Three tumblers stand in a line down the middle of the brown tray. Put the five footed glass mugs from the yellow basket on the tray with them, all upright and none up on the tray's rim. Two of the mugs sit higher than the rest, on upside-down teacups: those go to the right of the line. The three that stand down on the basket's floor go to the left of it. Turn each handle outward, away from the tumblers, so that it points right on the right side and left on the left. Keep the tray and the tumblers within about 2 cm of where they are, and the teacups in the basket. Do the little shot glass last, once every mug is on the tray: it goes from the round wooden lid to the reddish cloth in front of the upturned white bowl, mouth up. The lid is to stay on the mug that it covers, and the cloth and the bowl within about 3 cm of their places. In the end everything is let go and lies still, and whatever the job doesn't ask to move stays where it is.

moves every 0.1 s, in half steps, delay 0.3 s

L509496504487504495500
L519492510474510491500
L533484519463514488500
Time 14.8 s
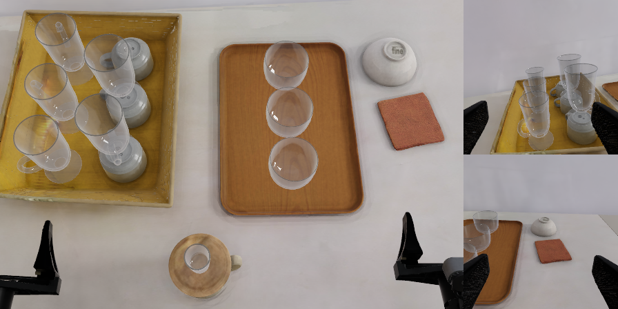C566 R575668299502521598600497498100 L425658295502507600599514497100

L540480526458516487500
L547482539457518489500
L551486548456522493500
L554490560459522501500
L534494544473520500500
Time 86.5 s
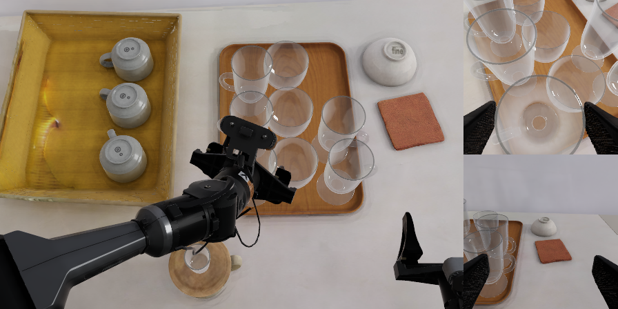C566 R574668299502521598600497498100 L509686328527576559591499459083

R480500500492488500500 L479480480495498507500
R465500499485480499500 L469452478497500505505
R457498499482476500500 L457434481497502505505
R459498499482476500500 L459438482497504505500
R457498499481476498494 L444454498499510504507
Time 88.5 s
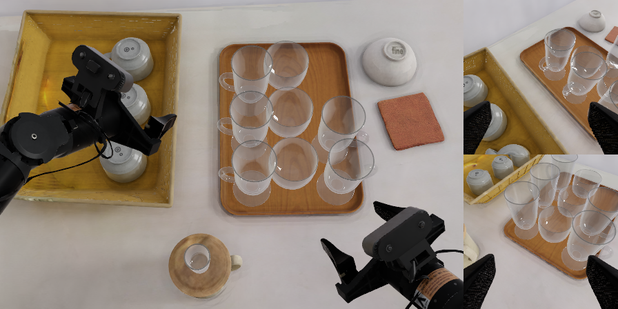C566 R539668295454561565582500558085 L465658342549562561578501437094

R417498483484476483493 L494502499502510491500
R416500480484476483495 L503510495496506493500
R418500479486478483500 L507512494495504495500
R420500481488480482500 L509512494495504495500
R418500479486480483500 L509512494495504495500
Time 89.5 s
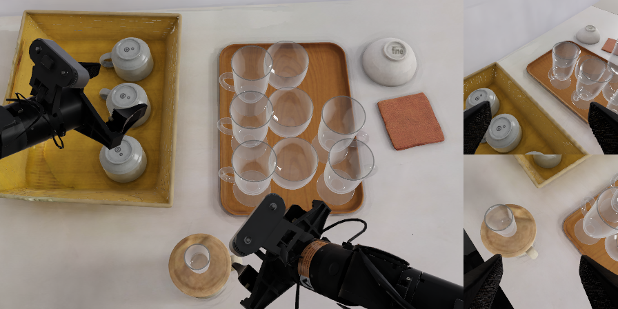C566 R505669288455583533559500580074 L459656344557554562573501432094

R463500490494490491500
R469500490496492493500
R476500491496492493500
R482500494497494495500
R484500493497496495500
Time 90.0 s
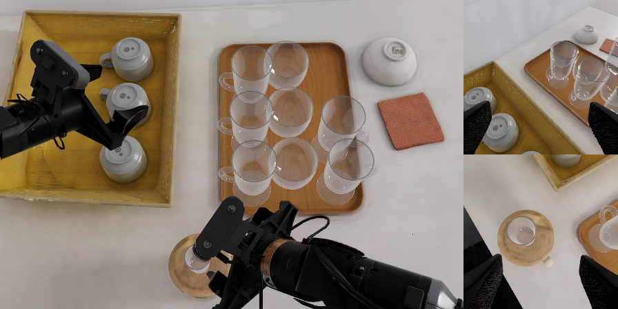C566 R497670286458586528555500584074 L459656344557554562573500432094

R484500493499496494500
R482498494499496494500
R487498495499496496500
R491498498
hold
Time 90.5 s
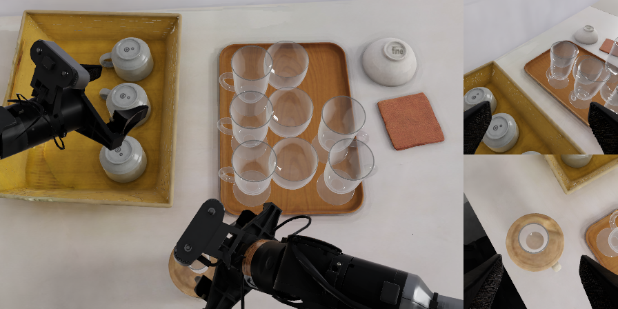C566 R493670285459588525552500585074 L459656344557554562573500432094

hold
hold
hold
hold
hold
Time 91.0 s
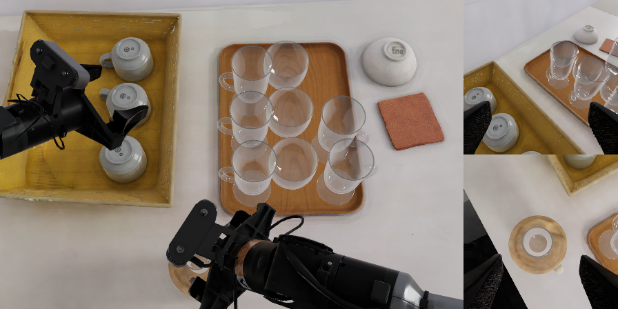C566 R492670285460588524551500586074 L459656344557554562573500432094

hold
hold
R491522504500500500495
R479544507500500500495
R472562510500500500495
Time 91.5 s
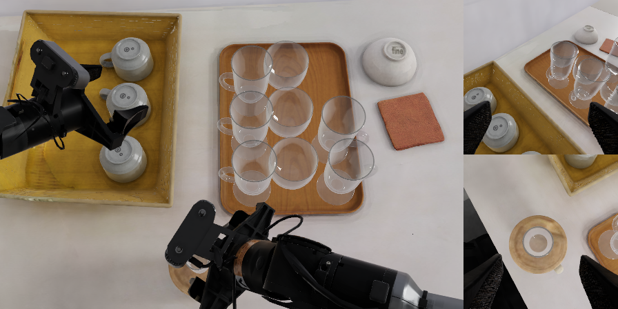C566 R492670284460588524551499586074 L459656344557554562573500432094

R470568513
R474560514
R478550513
R486536509
R490528508
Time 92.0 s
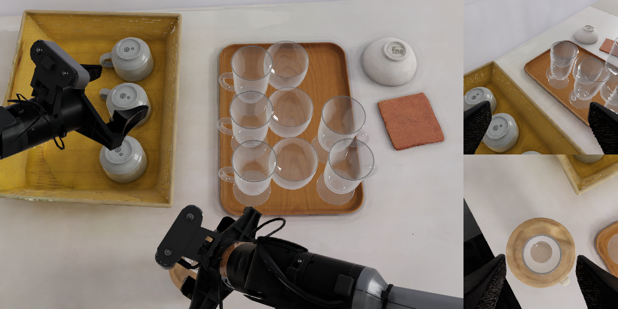C566 R488681286462589523550499586067 L459656344557554562573500432094

R495516507501500504460
R497508505501500504460
R498504502500500502470
R500504502500502502488
R500502502500502502488
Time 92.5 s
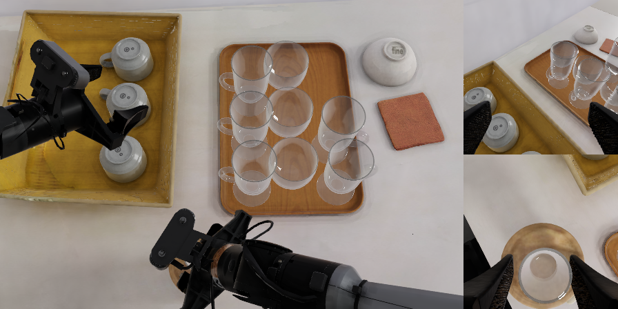C566 R486686287461589523550500587035 L459656344557554562573500432094

R500502502500502502488
R500486502
R502470502
R526444523500506500490
R547420545500514500490
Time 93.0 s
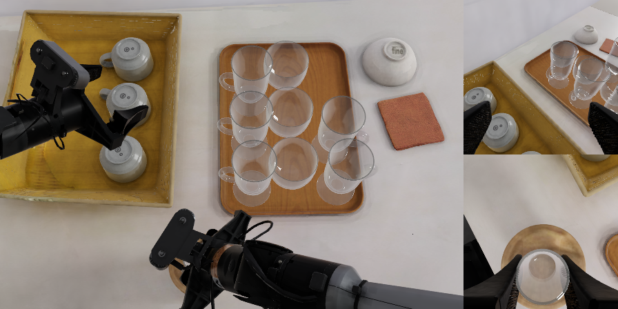C566 R485686287460589523550500586035 L459656344557554562573500432094

R559420557500518502490
R566436557500520502490
R565452555500518502490
R565460555502520502490
R567462555503520503490
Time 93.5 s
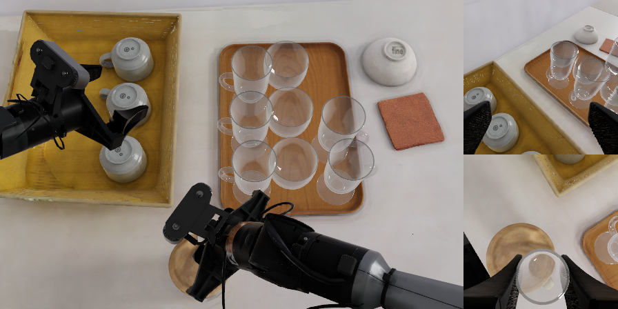C566 R494676295463589526558500581035 L459656344557554562573500432094

R567464553503520503490
R569468554503522503490
R571474552502522502490
R571476552504522501490
R571478552504524501490
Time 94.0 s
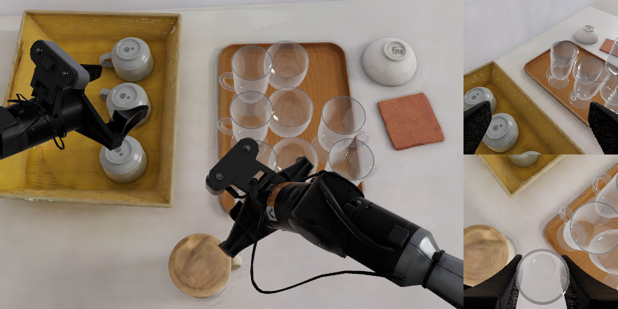C566 R507670307467588533570499572035 L459656344557554562573500432094

R571478552504524501490
R571478552504524501490
R573476552502524502490
R571474552502524502490
R569472552504522501490
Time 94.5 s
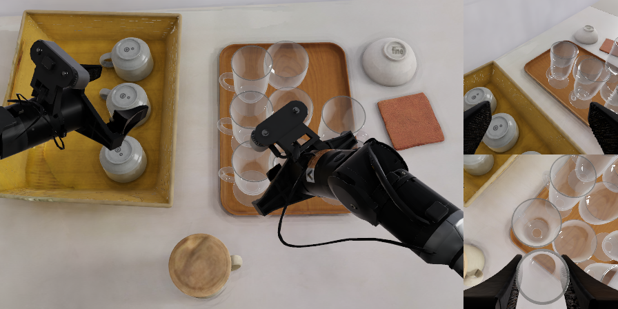C566 R521668319473588540581498559035 L459656344557554562573500432094

R569476552504522501490
R571482552502522500490
R573486552500522500490
R572490550500522500490
R572494550500522500490
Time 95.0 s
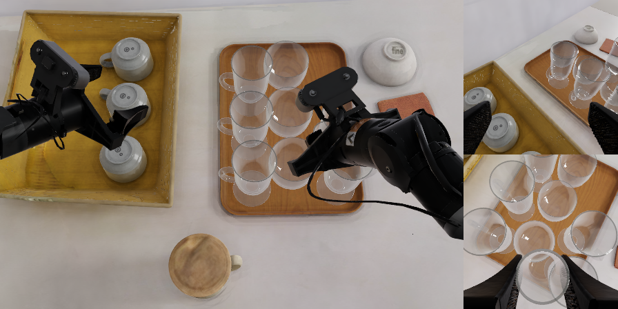C566 R536665330480587545590497544035 L459656344557554562573500432094

R572496550500522500490
R572502550500520500490
R572506550502520500490
R570510550502518500490
R567516553504518501490
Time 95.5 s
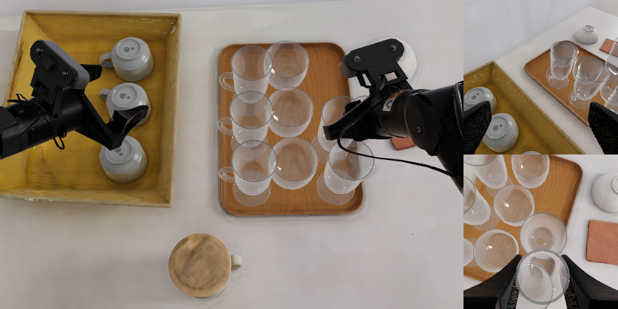C566 R551666340489588547596497529035 L459656344557554562573500432094

R565522553504516501490
R563526552504516501490
R558534551504514501490
R556540549504514501490
R551544548505512503490
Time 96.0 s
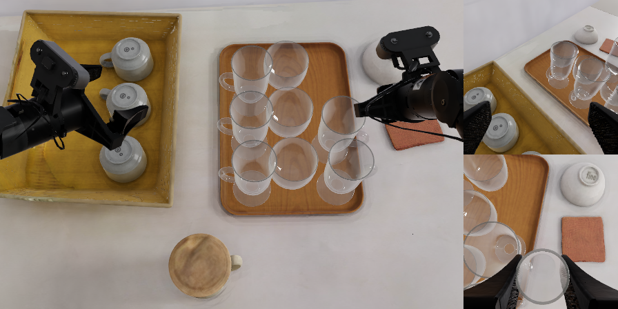C566 R565673349495589546599497516035 L459656344557554562573500432094

R549548545505512503490
R548552543505512503490
R545554539504510501490
R530534526502508502490
R526528523502506502490
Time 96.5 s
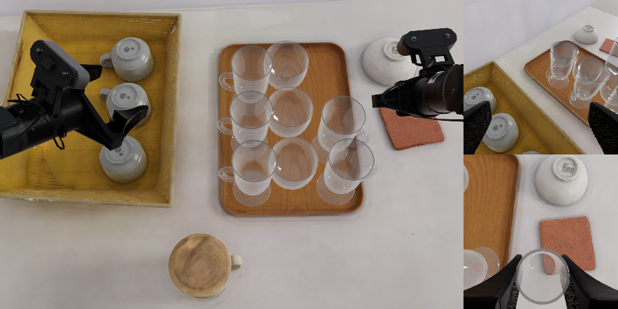C566 R576685357498589546600498507035 L459656344557554562573500432094

R525526521502506502490
R526526525504506501490
R524520523506506501490
R519512522506504501490
R517506521506504501490
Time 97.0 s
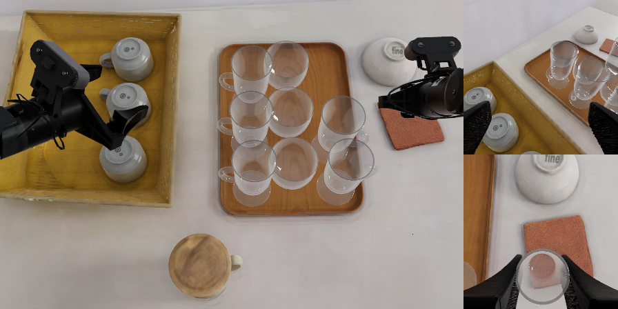C566 R581695360500590544600499502035 L459656344557554562573500432094

R514502515
R514500515
R512498518
R514500517
R514500517504504499490
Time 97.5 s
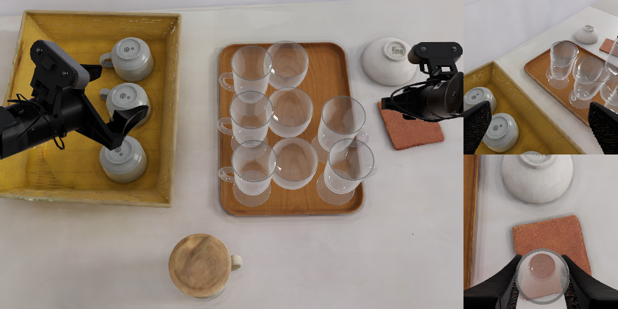C566 R584700361500589545600500500035 L459656344557554562573500432094

R512496516
R507492515
R507488513
R506486511
R506486511
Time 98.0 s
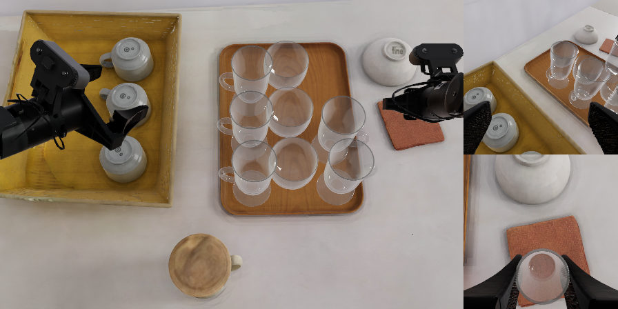C566 R585702363500590544600500499035 L459656344557554562573500432094

R506486511
R506488509
R503490505
R502494502
R500494502
R500496500
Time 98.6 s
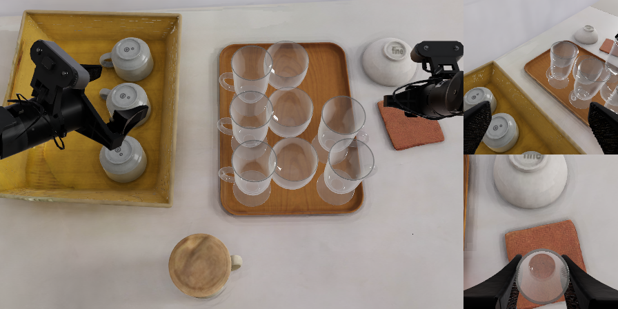C566 R586701364501589546600500499035 L459656344557554562573500432094

R500496500
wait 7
R500512500
R500522500
R500538500
R499554496
R497556495
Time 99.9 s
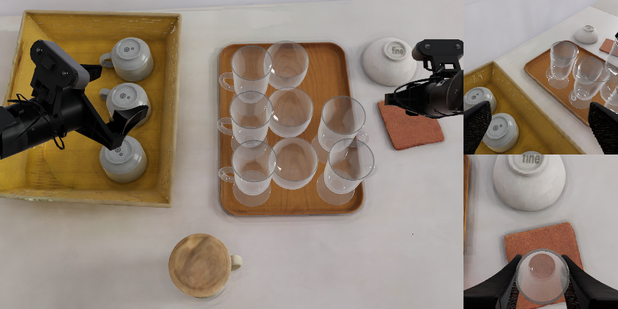C566 R586700365501588547600499498035 L459656344557554562573500432094

R496550493
R497540495
R497534495
R497528495496498501528
R496522493496498501528
